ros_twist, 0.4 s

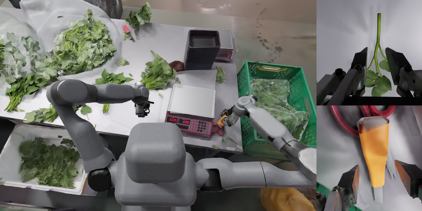R 381 -433 48, 21 -3 -98, 60 79 10, 53. L 434 98 39, 18 0 -98, 1 100 0, 27. Camera -86 -6 1095, 47 1 -88, 2 -100 0

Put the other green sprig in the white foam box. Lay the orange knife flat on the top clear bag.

right_twist: {linear: {x: 0.004, y: -0.001, z: -0.027}, angular: {x: 0.00, y: 0.00, z: 0.00}}
right_gripper: {position: 0.052}
left_twist: {linear: {x: 0.005, y: 0.001, z: -0.020}, angular: {x: 0.00, y: 0.00, z: 0.00}}
left_gripper: {position: 0.023}
